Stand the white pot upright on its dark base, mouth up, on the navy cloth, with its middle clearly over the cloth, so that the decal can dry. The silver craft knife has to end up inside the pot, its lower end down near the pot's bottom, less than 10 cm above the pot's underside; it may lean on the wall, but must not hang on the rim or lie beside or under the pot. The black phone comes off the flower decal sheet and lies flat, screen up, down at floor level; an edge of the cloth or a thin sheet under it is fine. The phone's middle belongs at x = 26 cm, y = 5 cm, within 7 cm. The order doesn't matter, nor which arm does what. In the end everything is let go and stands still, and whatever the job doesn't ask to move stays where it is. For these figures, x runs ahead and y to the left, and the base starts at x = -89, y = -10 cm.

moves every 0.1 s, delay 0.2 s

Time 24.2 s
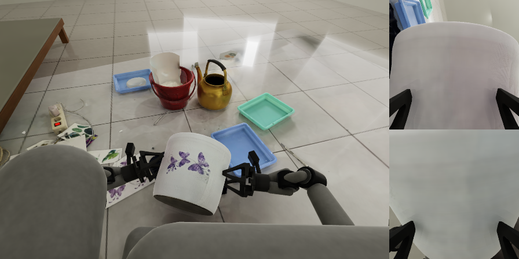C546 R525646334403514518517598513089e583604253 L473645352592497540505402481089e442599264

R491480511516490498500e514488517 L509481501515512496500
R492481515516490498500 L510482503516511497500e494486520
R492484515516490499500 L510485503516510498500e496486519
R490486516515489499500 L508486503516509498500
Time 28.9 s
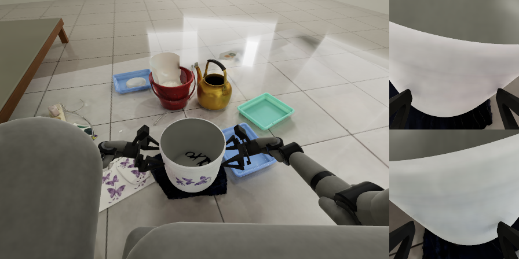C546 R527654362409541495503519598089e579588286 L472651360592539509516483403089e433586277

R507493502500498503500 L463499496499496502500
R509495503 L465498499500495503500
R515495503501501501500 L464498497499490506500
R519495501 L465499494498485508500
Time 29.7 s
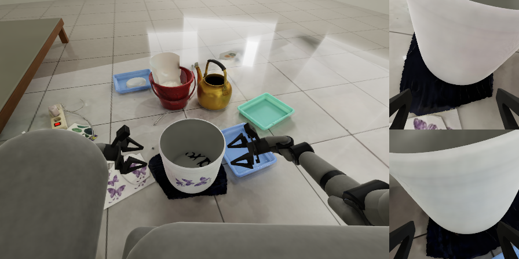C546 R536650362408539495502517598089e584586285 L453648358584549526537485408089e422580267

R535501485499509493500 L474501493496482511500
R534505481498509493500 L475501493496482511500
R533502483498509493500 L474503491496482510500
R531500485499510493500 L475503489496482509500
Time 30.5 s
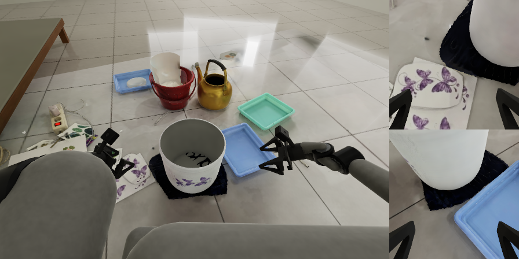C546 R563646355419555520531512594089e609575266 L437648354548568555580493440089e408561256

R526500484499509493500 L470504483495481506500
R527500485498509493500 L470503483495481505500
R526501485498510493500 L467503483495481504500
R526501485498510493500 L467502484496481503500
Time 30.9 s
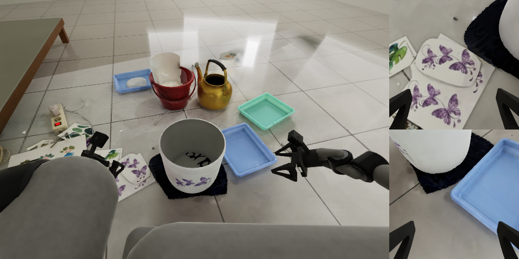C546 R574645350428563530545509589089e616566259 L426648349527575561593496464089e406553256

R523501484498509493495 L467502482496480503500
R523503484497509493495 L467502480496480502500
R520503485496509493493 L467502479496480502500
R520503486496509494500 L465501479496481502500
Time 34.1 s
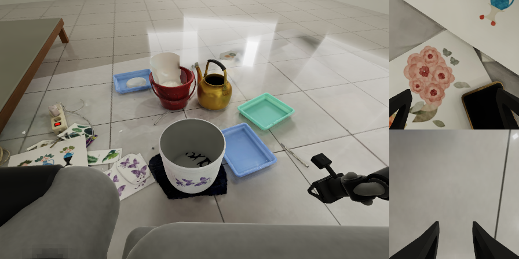C546 R606660331486592537593499537036e621552255 L386666269458587528553499585089e407541253

R497509496 L498508494499495501500
R497508496 L496506497500496501500
R497508496499501500500 L497506497500496501500
R497508496499502500500 L497506496500496501500
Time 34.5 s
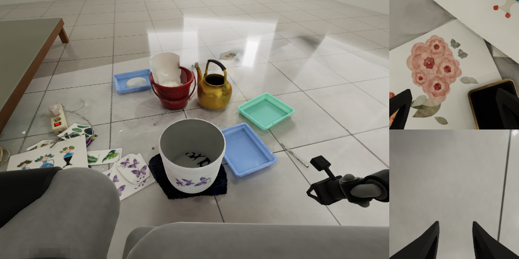C546 R606662330487592537594500534036e620555255 L387670266457587524548499588089e407545251

R498508496 L497506496500496501500
R497507496 L497504498
R497505497 L496502499
R496504497 L495500500
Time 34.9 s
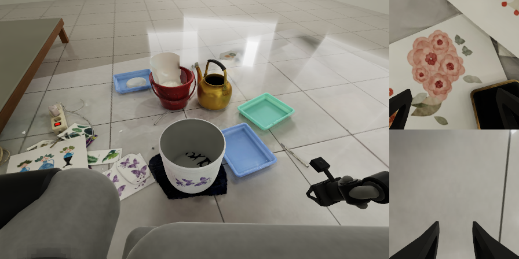C546 R607664330488592537594499533036e620556255 L388672264456587523544498590089e407547251

R497504497 L494499500
R497504497 L495499500
R497503498 L495499500
R498502499 L496499499
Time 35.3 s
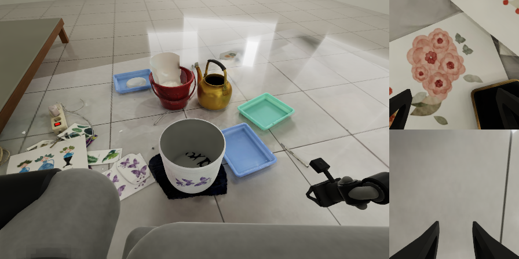C546 R606664329488592536595499533036e620556255 L388673264456587523544498590089e407548250

L497500499
hold
hold
hold
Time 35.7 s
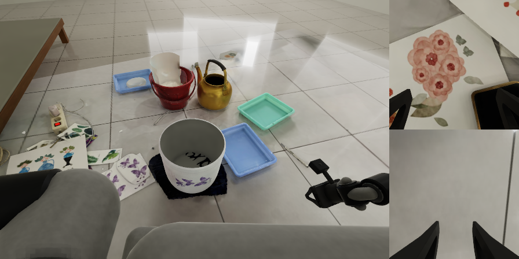C546 R606665329488593536595500532036e620557255 L387673264456587522543499590089e407548251

hold
B503497503
B506493505
B509489508
B511486508
B512485508
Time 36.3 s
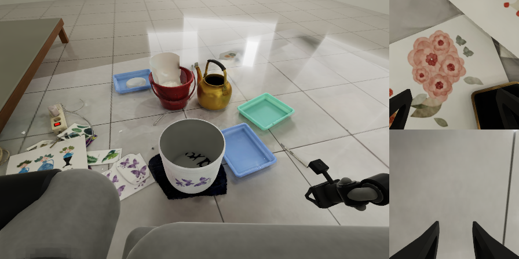C546 R606665328488593536595500532036e620557255 L387673264456587522543499590089e407548250

B512485509
B512485509
B512485509
B512485509
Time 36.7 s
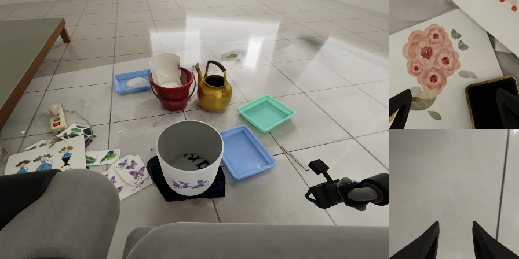C546 R606665328488593536595500532036e620557255 L387673264456587522543499590089e407548251

B512485508
B512485508
B512485508
B512485509
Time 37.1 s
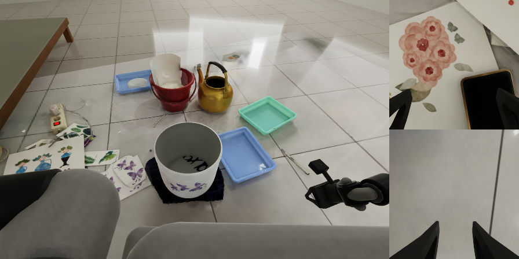C546 R606665328488593536595500532036e620557255 L387673264456587522543499590089e407548250

B512485509
B512485509
B512484509
B512484508
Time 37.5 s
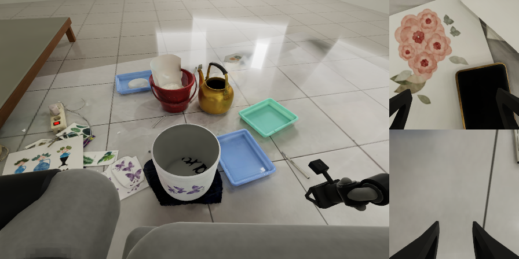C546 R606665328488593536595500532036e620557255 L387673264456587522543499590089e407548251

B512484508
B512485508
B512485509
B512485509
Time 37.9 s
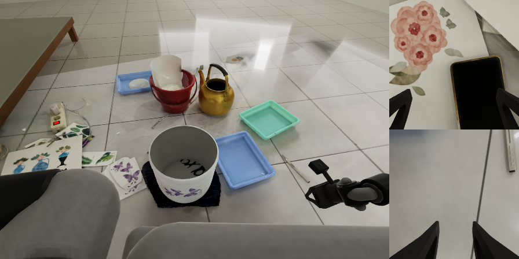C546 R606665328488593536595500532036e620557255 L387673264456587522543499590089e407548250

B512485509
B512485509
B512485509
B512485508
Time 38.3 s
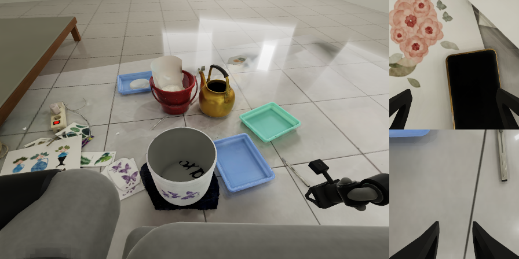C546 R606665328488593536595500532036e620557255 L387673264456587522543499590089e407548251

B512485508
B512484508
B512484509
B512484509
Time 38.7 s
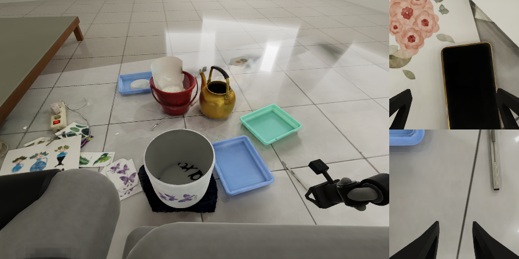C546 R606665328488593536595500532036e620557255 L387673264456587522543499590089e407548250

B512485509
B512485509
B512485508
B512485509
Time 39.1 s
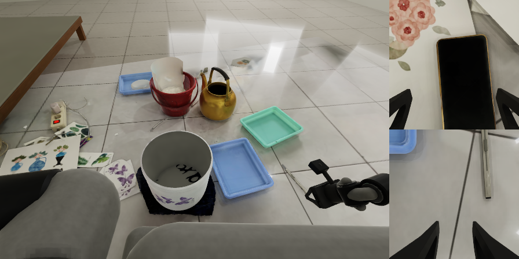C546 R606665328488593536595500532036e620557255 L387673264456587522543499590089e407548251

B512485509
B512485509
B512484508
B512484508
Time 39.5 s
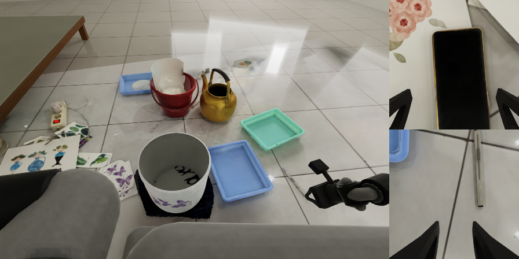C546 R606665328488593536595500532036e620557255 L387673264456587522543499590089e407548251

B512484508
B512485509
B512485509
B512485509
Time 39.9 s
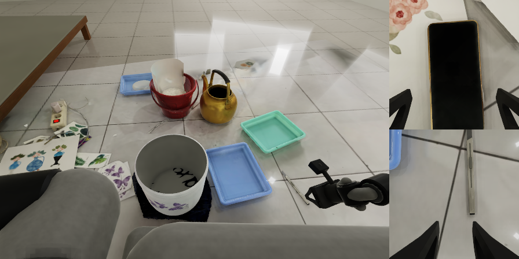C546 R606665328488593536595500532036e620557255 L387673264456587522543499590089e407548250

B511485509
B512484509
B512485509
B512485508
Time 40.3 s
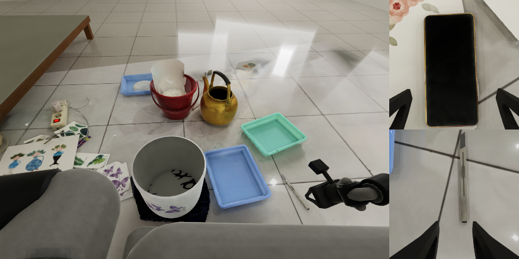C546 R606665328488593536595500532036e620557255 L387673264456587522543499590089e407548251

B509489506
B506492503
B503496501
hold
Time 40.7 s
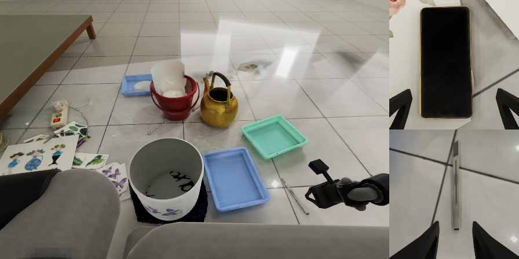C546 R606665328488593536595500532036e620557255 L387673264456587522543499590089e407548250

hold
hold
R498510507 L502505495
R495520514 L503510491
R490528519499500502500 L503514489500499500500
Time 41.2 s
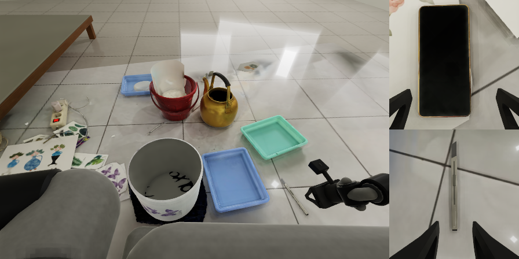C546 R606666329488593536595500532036e619558255 L387673264455587522543499590089e407548250

R486528521500499503500 L507516490
R491524518 L505515497
R494522510 L502515500
R497519505 L502513503
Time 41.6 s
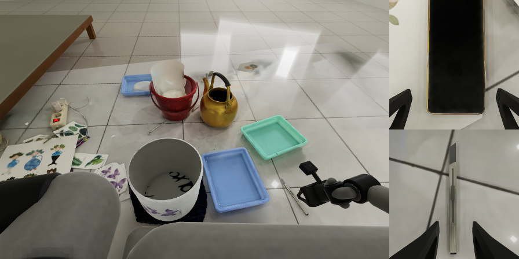C546 R604677334488593535594500533036e614570257 L388677259455587520541500591089e407552249

R498515504 L503511502
R498509505 L503509501
R499506504 L502509501
R500504504501500501492 L502508501
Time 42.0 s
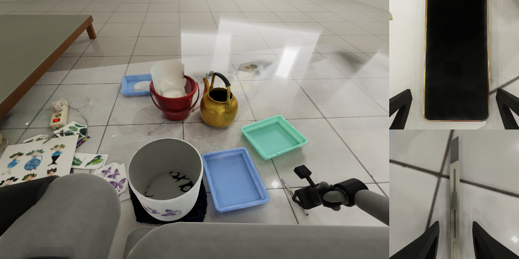C546 R603684334488593534594500533036e610577259 L388681260454586521541499591089e408556247

R500504504500500501492 L502508501
R500503503500499500491 L502508500
R498504503 L502508501
R498504501500500501492 L502506501500500500495
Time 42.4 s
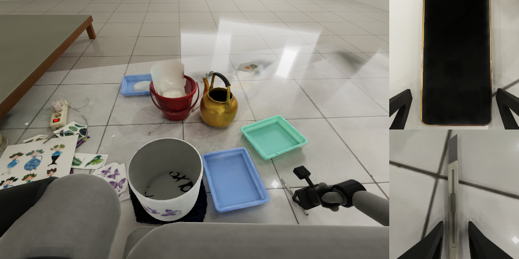C546 R603686335488593534594500533026e609578259 L387683260454586522541499591089e408558247

R497504501500500501493 L502505501500500500495
R497501501501500501479 L502504501500501500460
R498501500501500501483 L501503501500501500460
R498502499500500501492 L502502500500500500460
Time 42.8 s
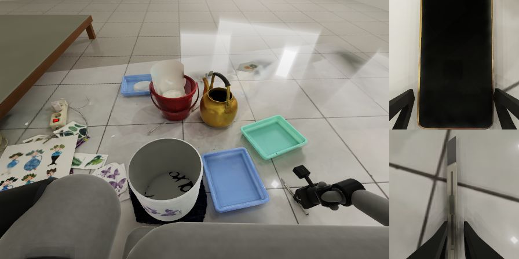C546 R604686336488593534594500533013e609578260 L388685260454586521541499591081e409560246

R499502498500500501492 L502502500500500500460
R499502498500500501492 L502502500499500500460
R499498498 L502498500
R499493498 L501493500
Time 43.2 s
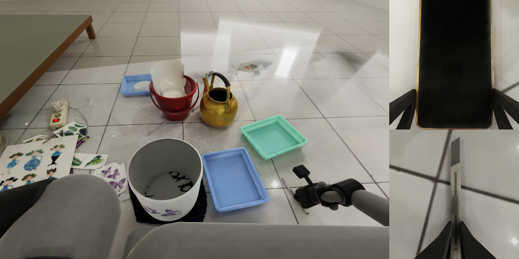C546 R603686336488593535594500533009e609578259 L388685260454586521541500591078e409560246

R499480499 L500480507
R503469500 L495469512
R504462499 L487458525
R504459498 L483453534502500502490
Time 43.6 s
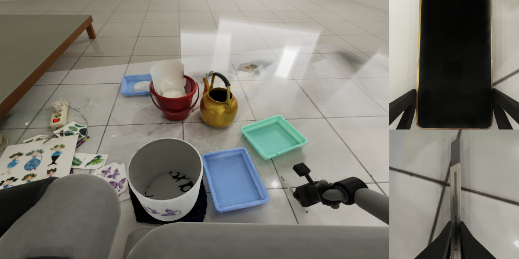C546 R601681336485592536594502533009e611575258 L390681259456588520542500591078e408556248

R504475499 L488470523
R505491500 L493488507
R503500499 L499499497
R501501498 L501501496
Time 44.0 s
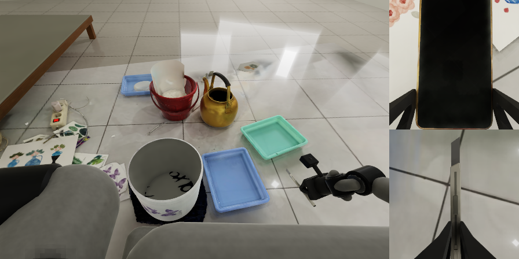C546 R602668337486592536594502534009e617565257 L386667270455586523542499591078e406543252

R501502498 L501501497
R501502498 L500500499
R500501498
R501501498
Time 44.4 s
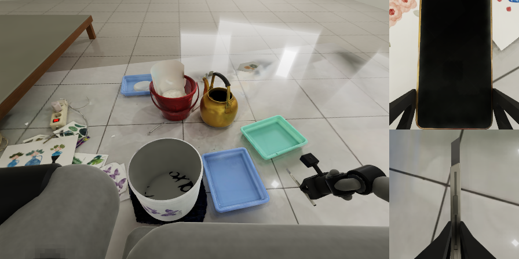C546 R602668337486592536594501534009e617565257 L386667269455587522542499591078e407543252

R500501499
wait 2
R492488500500498500492 L501500509500503500490
R484475500501496501492 L503500519500505500490
R482471502502495501492 L503499525501506500490
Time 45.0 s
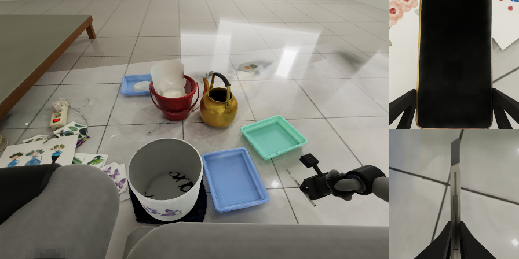C546 R602668336486593535594501534009e617564257 L386668268455587521542500591078e407543252

R486469505503495500492 L502498532502506501490
R485468503503495500492 L501497532502507501490
R480466502503494501492 L501497534502508501490
R489477503503496501492 L499497524502506501490
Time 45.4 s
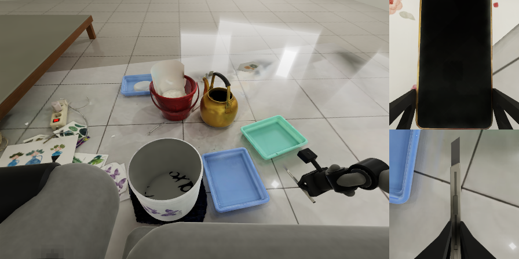C546 R595658335483592535592502540009e619557257 L388668275456587522547501588078e406544253

R489477503503497501492 L500498524502505500490
R484473501502496501492 L501498527501506500490
R478465502503494501492 L499496535502508501490
R488475505503496500492 L499495528502506502490
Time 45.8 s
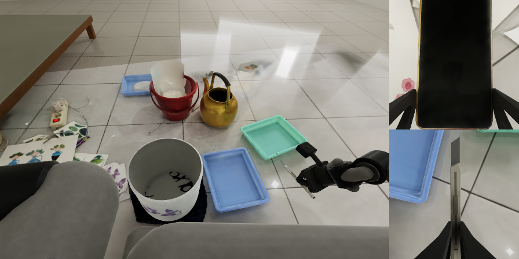C546 R589648335480591536589502545009e621549257 L389668283459588525553501585078e407545253

R487479502502497500492 L501496527501505502490e508499516
R479477500502496501492 L504494543503507501490
R471470501502494502492 L503491558506507500490
R484478504502496501492 L501493537505505500490
